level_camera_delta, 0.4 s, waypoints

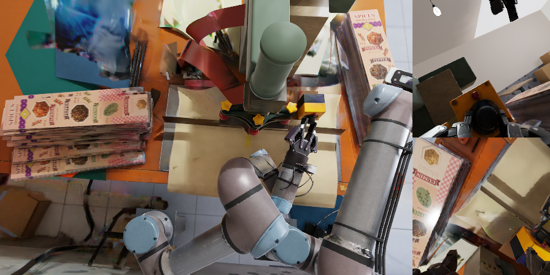R 493 827 328, -19 94 28, -84 0 -54, 88. L 328 974 297, 35 -18 92, 82 53 -21, 37. Camera 1202, -3 97 25, 100 3 0

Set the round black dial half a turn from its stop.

R500500500 L499496499502500554489
